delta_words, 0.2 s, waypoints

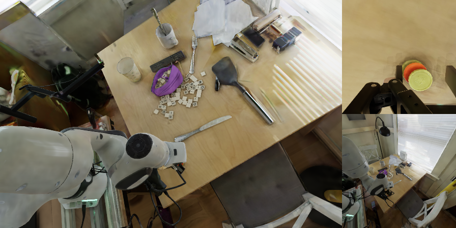R -240 837 109, 0 100 -1, -77 0 64, 57. Camera 868, -27 90 34, 96 29 0

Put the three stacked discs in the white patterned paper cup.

R right 10 down 13 away 3 tipaway 1 open 1
